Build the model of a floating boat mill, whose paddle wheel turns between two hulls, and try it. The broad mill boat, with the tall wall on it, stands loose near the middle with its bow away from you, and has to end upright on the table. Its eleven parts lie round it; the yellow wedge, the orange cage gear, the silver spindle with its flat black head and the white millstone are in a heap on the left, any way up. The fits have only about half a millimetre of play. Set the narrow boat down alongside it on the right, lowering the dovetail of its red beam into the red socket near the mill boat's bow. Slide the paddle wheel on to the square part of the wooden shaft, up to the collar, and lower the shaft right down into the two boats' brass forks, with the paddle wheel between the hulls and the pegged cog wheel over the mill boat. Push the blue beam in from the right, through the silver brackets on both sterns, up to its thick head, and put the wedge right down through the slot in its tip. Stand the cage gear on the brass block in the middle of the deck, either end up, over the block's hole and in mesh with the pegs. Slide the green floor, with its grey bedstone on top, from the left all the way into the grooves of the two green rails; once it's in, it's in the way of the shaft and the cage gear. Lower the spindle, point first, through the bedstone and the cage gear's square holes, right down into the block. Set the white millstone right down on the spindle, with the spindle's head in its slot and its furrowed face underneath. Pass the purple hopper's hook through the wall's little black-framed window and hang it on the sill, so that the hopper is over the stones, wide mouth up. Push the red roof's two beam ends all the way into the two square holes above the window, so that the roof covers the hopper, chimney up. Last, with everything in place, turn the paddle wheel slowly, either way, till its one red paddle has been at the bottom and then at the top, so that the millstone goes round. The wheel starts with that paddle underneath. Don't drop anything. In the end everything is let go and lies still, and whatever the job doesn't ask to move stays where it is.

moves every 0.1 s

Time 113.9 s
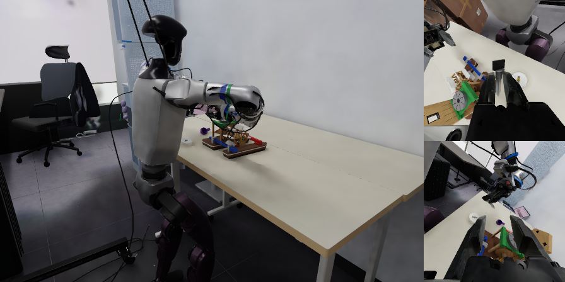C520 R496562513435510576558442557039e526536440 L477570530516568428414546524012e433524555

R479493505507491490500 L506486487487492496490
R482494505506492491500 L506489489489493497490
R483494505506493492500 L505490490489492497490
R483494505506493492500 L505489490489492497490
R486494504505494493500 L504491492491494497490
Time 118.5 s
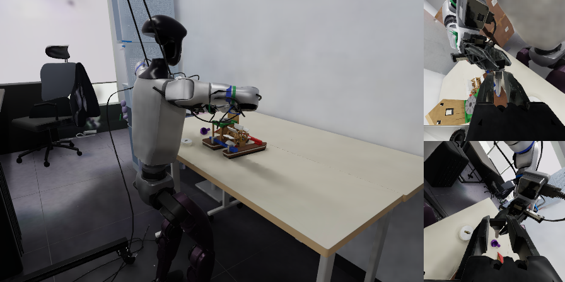C520 R476559523424516563531424556025e528538454 L480561523536543418417556493021e427525554

L500500500500500500515
hold
hold
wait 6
L495496514
L489493527501500500500
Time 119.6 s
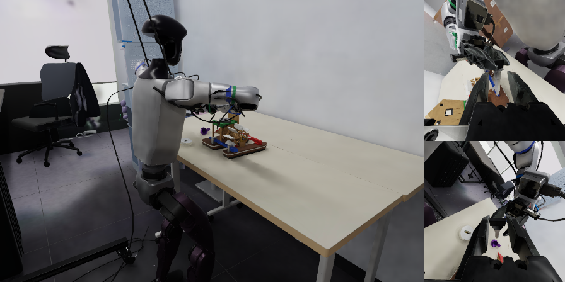C520 R476559523424516563531424557025e528538454 L479560525535544417417555494030e427525554

L500498535501494504500
L511507536500488509500
R503500504499504503490 L519514533498484512500
R507499508498509506490 L521515531496481512500
R511498513496514510490 L518514528495481511500
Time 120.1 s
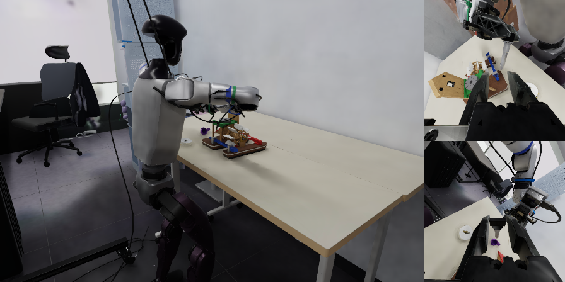C520 R477559524427514567537425555025e528538454 L485564538543547422413544478030e431526556

R513498516495517512490 L515512527494481510500
R514498517495519513490 L511510527492481509540
R515498517495519513490 L508509526491481509540
R515498516495519513490 L505508526490481508530
R515498517495519513490 L502507526490482508512
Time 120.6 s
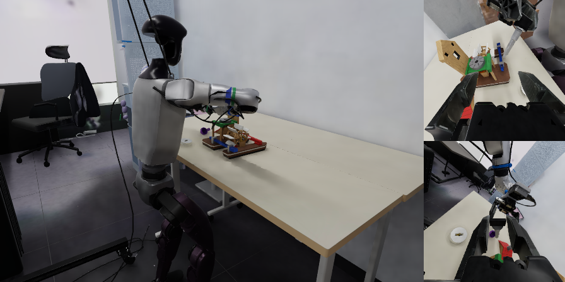C520 R482558530444509582561437548025e528539453 L489568547555544429416528453070e433529556

R514497517496519513490 L498506527489482507500
R514497516496519513490 L496506527489482506500
R515497515496519512490 L493505526489482506500
R516498515495519512490 L491503526489482505500
R516498515496519512490 L490502524491484504500e487506498
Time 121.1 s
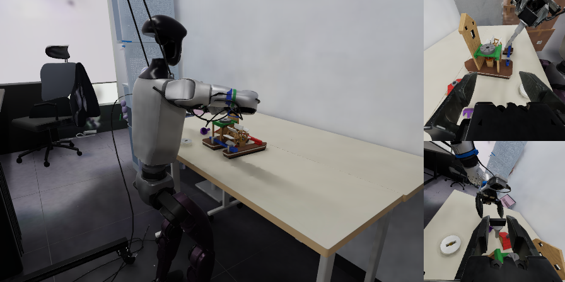C520 R489557538471507595584455529025e528541457 L487572558569537438431507428073e432532557

R517497514496519512490e498510510 L491502521492486504500e487507498
R518497513497519512490e497510510 L495499514496491502500
R519497512496519512490 L499496508500497500500
R520497511496519511490 L498498505
R521499510496519511490 L497500504
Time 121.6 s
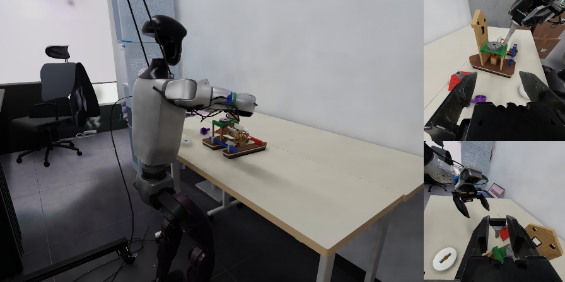C520 R495557543496511599596473506025e527544461 L486572562574535443438501421073e429534556

R522499509497519511490 L498500503
R523499508497520511490 L498500503
R525500504497520512490 L498500503
R527501502496519512490 L499500502
R527502498497517510490
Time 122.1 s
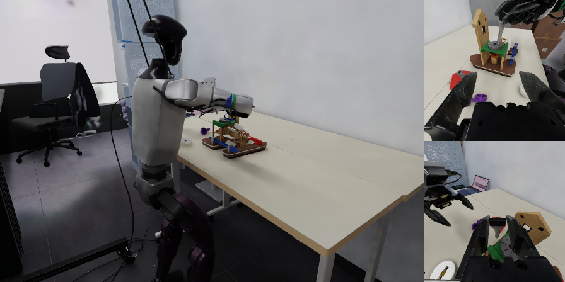C520 R504558545521520596598490480025e526546465 L485572562574535444439502421073e429534556

R524503496498515509490 Le495503499
R520503495499512507490 Le494504499
R516501496500509505490
R513499497500507504490 L502496501
R512499497500506503490
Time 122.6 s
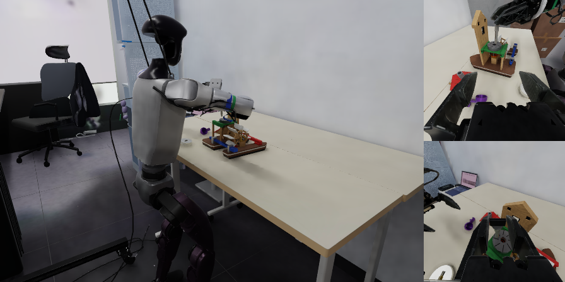C520 R511560544533526591594497467025e526547464 L485571562574536443438503421073e428534556

R511499497500505503490e499506496
R510500497501505502490e499507496
R510500497501505502490
R510498497501505501490
R508498498501504501490
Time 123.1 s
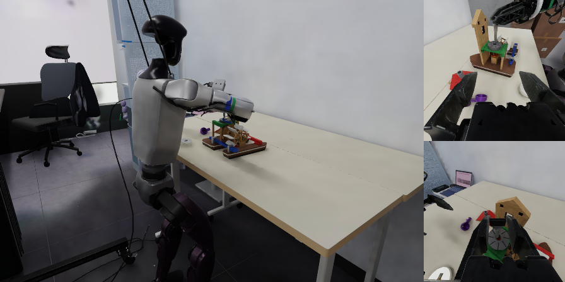C520 R514561542537528588592500461025e525548463 L485571562574536443439502421073e427535556

R505497499
R503497500
R502497500
R502497501
R502497501
R502498501
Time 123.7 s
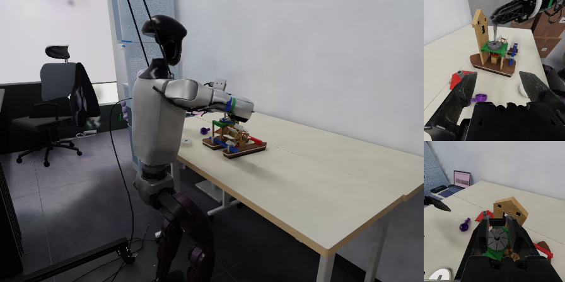C520 R515561542539528588591501459025e525548463 L485572562574536443439502421073e427535556

R501498500
hold
hold
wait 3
R499502501500499501490
R500504501
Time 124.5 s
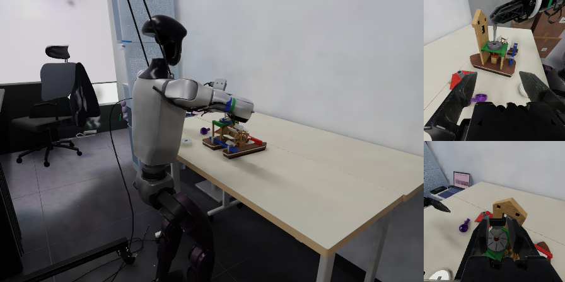C520 R515561542539527588591501459025e525549463 L485572562574536443439502421073e427535556

R500506501500498501490
R500508501
R500510501
R500511500
R499511500
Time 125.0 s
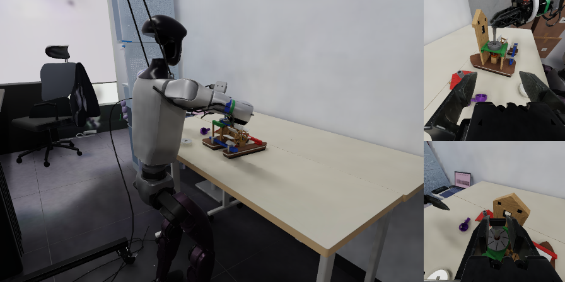C520 R515564542538527589592503460025e525551462 L485572562574536443439502421073e427535556

R499511500
R500510500
R500509500
R499508500
R499508500
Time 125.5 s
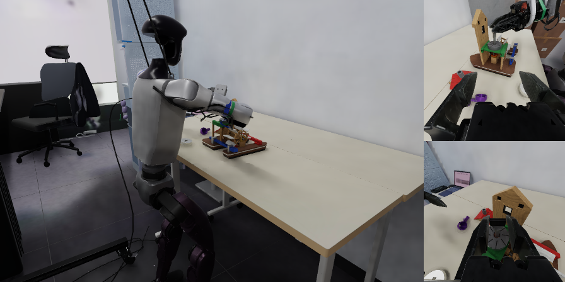C520 R516567542538527589592503460025e524553461 L485572562574536443439502421073e427535556

R499508500
R499508500
R498508501
R498508501
R499508500
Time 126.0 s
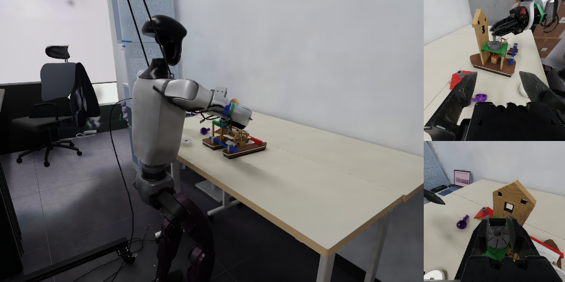C520 R515569542538527589592503460025e524554461 L485572562574536443439502421073e427535556

R499508499
R499507499
R499507499
R498506499
R499505499
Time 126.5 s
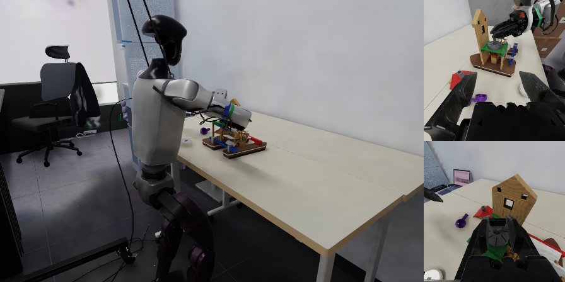C520 R516571542538527589592503460025e523555461 L485572562574536443439502421073e427535556

R498505500
R498506500
R498507500
R498506500
R498506500
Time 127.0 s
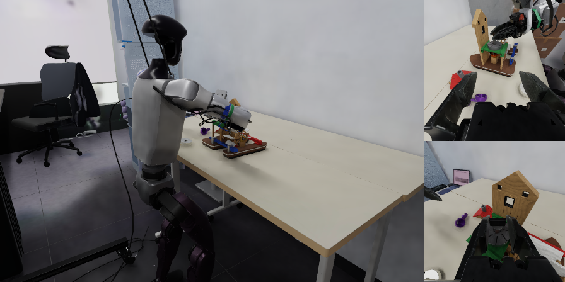C520 R516572542538527588592502460025e523556461 L485572562574536443439502421073e427535556

R499506500
R499506500
R498504500
R498504499
R498504499
R498504499
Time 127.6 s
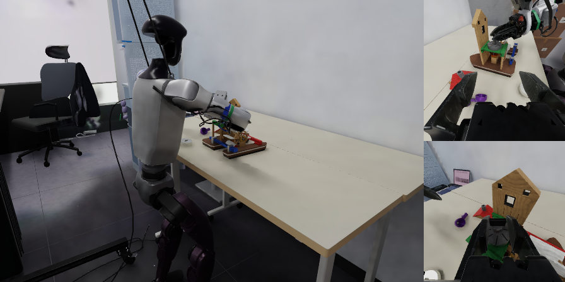C520 R515573542538527589592503460025e523556461 L485572562574536443439502421073e427535556

R499504499
R499503499
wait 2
R500502500
R500503500
R500504500
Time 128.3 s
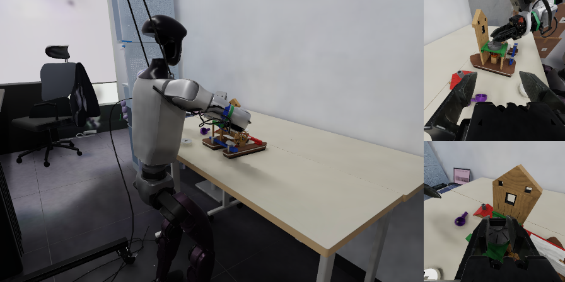C520 R515574542537527589592502461025e523556460 L485572562574536443439502421073e427535556

R500505500500500499490
R500505500
R500505500
R500505500
R501506500
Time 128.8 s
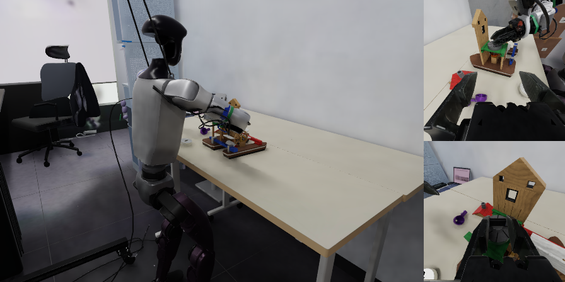C520 R515576542537527589592501461025e522557460 L485572562574536443439502421073e427535556

R500504500
R500502500
R500501500500501500520
R500501500500500500520
R501500500500500500513
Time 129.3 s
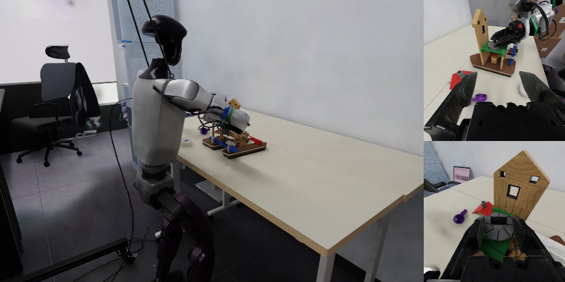C520 R515577542537527589592501461043e522558460 L485572562574536443439502421073e427534556

hold
hold
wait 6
R498485494 L501502494504501504500
R496472488501501500500 L501505488508502508500
R494476490 L500505487506502507500
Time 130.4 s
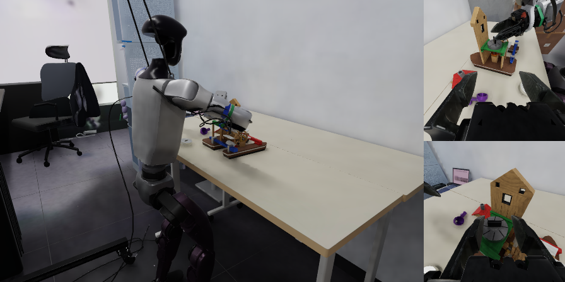C520 R515571540538526589592501460043e524555458 L486571561573542445438505421073e426532555

R493478485500496501500 L500510482508503510500
R496477478501492501500 L500511479511504513500
R495481482501493501500 L500509482509505511500
R496493482502487501500 L499512480509505513500
R503503477503481501500 L500511479512504514500
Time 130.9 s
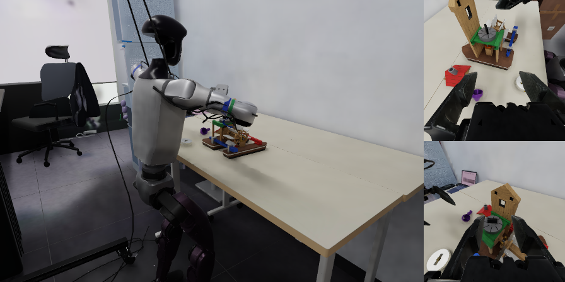C520 R516566531528526592595501470043e526548448 L485575555563561451435506424073e422527553

R511505468504478500500 L500510473516506516500
R506502470506475500500 L500512473516506517500
R508502470506476500524 L499513474517506517500
R509503470506476500524 L499512476517505517500
R512504468506477500513 L498511476517506517500
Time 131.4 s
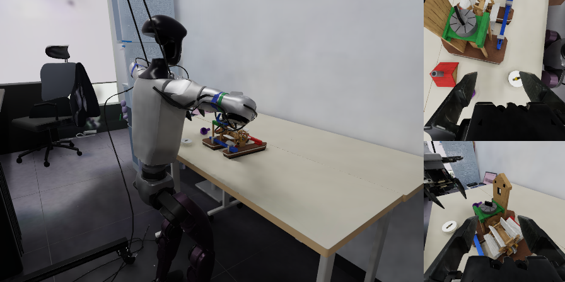C520 R522569516495520598600504505066e521541429 L486579544542583464429506430073e423523552

R515504467506479500500 L498511478517505517500
R515504469505482499500 L496512480518505517500
R515504472504485500500 L495512482517504517500
R511502483503491500500 L493512483517504517500
R507501492501497501500 L492512486517503516500
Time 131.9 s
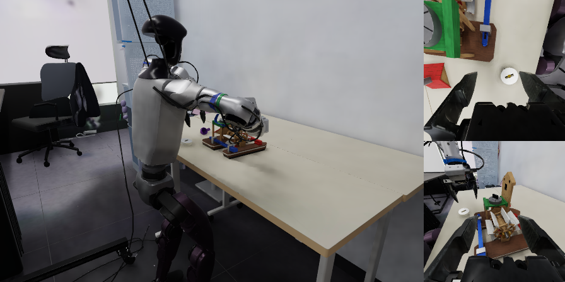C520 R526570505470515594595501530067e520542427 L484585535517598486422504438073e438521555

R504499497 L489513488517503516500e548503499
R503499498 L487513491517503516500e549506495
R504500498e498503497 L486513497515503515500
R504500499e498504497 L487511503514503513500
R503500499 L487511505511502510500
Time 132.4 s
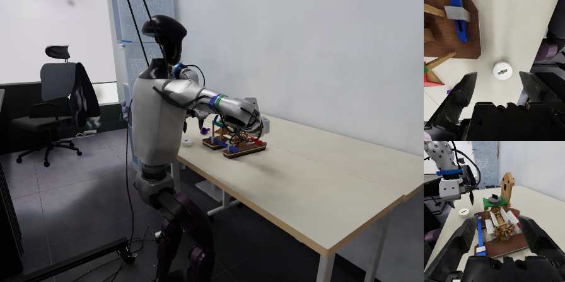C520 R527570505471514595596502529067e519543427 L479591532495600507418500443073e456522553

L489508504507501507500
L491507504506501506500e511494493
L493506504505502505500e510492493
L493507503504502505500
L491507504504501504500
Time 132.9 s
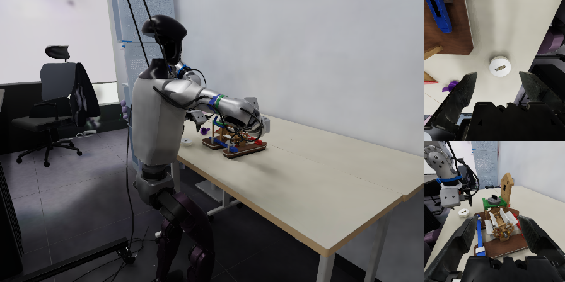C520 R527570505471514595596502529067e519543427 L476594534488598515417498444073e461522550

L493506503504502504500
L492506503504502505500
L495504503503501504500e508496494
L496502502502501502500e505494495
hold
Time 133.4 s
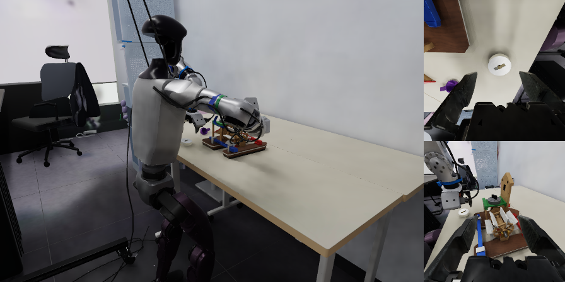C520 R527570505471514595596503529067e519543427 L474595535484597519417497444073e463521549

L497501499
hold
hold
hold
hold
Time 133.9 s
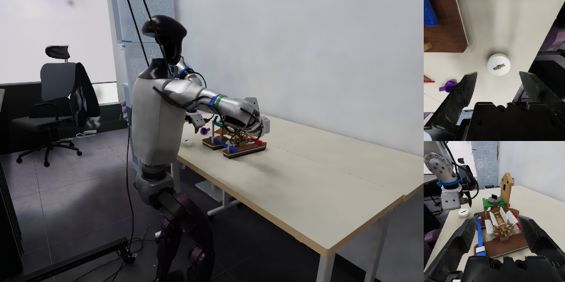C520 R527570505471514595596503529067e519543427 L474596535484597519417497445073e463522549

hold
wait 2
L497512503499499502500
L493523505498499505500
L496520506498500503500
L500517507
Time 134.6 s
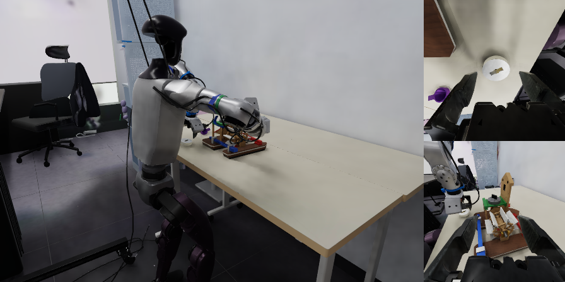C520 R527570505471514595596503529067e519543427 L472601536480596517417492445073e464526550

L500517506
L499515505
L501507503
L502502502
L501501501501500500468
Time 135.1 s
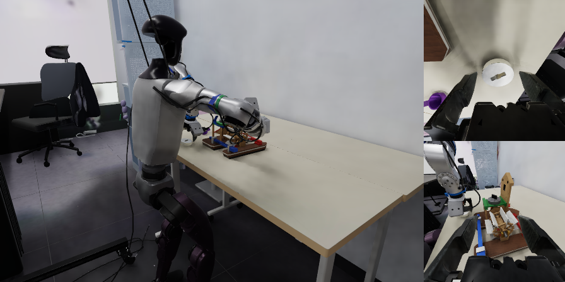C520 R527570505471514595596503529067e519543427 L471605537480597516417492445067e464528551

L501501501501500500468
L500501501501500500480
L499501501500500500488
L499501501500500500488
L499501501500500500488
L499496500
L498491500500500501490
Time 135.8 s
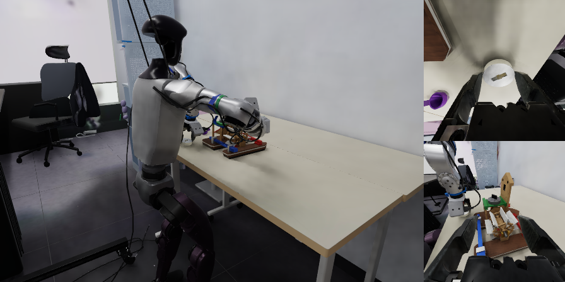C520 R527570505471514595596503529067e519543427 L471605537480596517417493445054e464528550

L498482499
L499475498
L499482497
L498492497
L499498497
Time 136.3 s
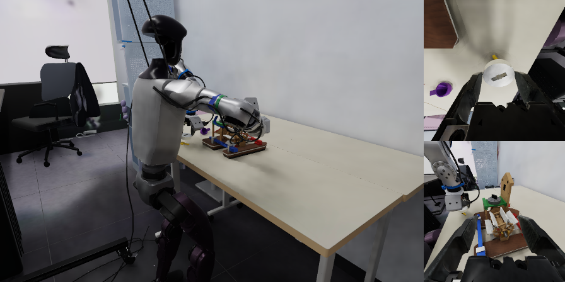C520 R527570505471514595596503529067e519543427 L471599538480596518417493445054e462523550

L500498498
L500498498
L500498498
L501498499
hold
hold
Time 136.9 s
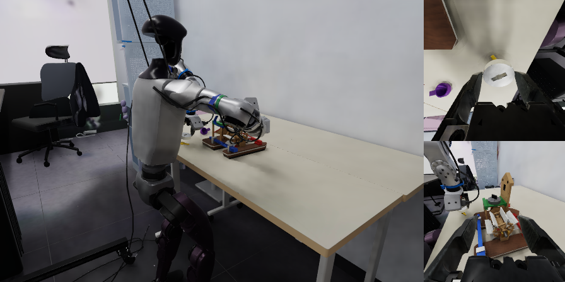C520 R527570505471514595596503529067e519543427 L471598537479596517417492445054e462523550

hold
hold
L504491505500505499490
L507482510499511499490
L511473515499518498490
L510470516499521499490
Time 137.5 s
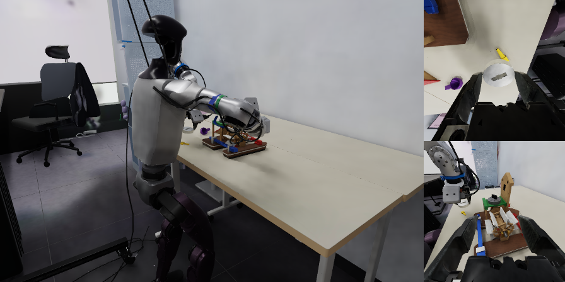C520 R527570505471514595596503529067e519543427 L474590540484597518411494456054e457516550

L511470515499523500490
L511473513499524501490
L512476512499525502490
L514478512499524502490
L517479511499524501490
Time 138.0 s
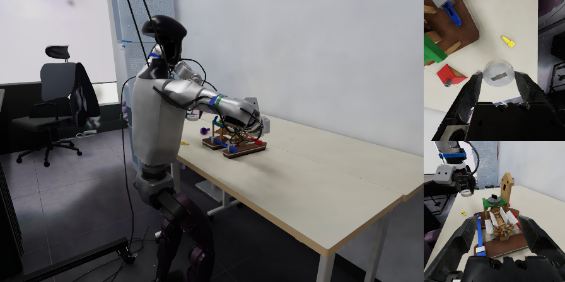C520 R527570505471514595596503529067e519543427 L480578545491598520401493489054e447507548

L518480510499523500490
L519482508499523500490
L521484507500523500490
L523485505500523499490
L525486503499523498490e507505502
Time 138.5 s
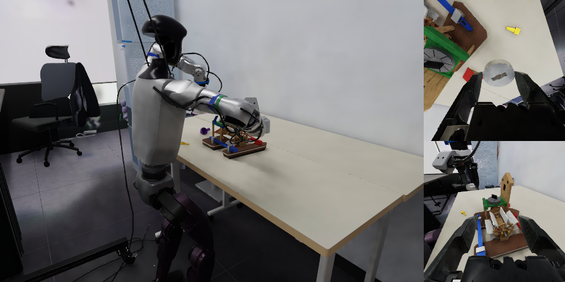C520 R527570505471514595596503529067e519543427 L487571547498598519403494522054e446507548

L526489500499523499490
L528491499499523498490
L531492497499523498490
L531494495498523497490
L532496494498523497490
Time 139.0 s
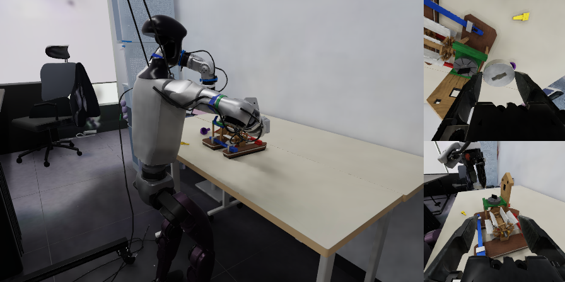C520 R527570505471514595596503529067e519543427 L498569545504599515416495554054e453509548

L532498492498523497490
L530500492498520497490
L526500493498516497490
L522500495499512498490
L517500496499509498490
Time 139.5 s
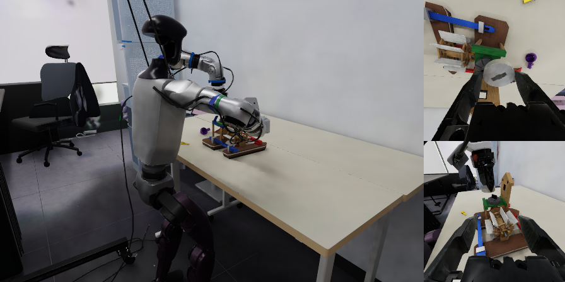C520 R527570505471514595596503529067e519543427 L508570541509599511433498575054e462513546

L514500497499507498490
L511499498499505498490
L511499497499505498490
L510500497499504498490
L510500497499504498490
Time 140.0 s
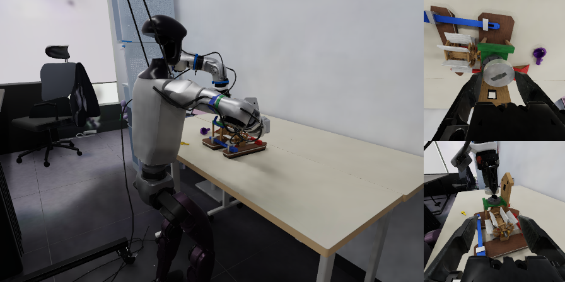C520 R527570505471514595596503529067e519543427 L512571540510599509440499580054e466515544

L510500498500504498490
L508499499500503499490
L505499500
L503498501
L502498500
